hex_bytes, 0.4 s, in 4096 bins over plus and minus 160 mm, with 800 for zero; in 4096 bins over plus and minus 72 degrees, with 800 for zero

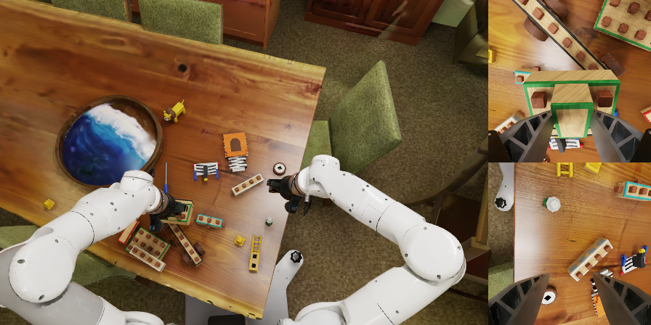R 105 1113 384, -33 93 17, -92 -36 13, 44. L -242 1103 322, 14 98 12, -98 12 14, 31. Camera 1285, -1 91 41, 100 1 0

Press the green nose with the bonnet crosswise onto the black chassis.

8048097FF80080080075483392F95B6E0706451C64
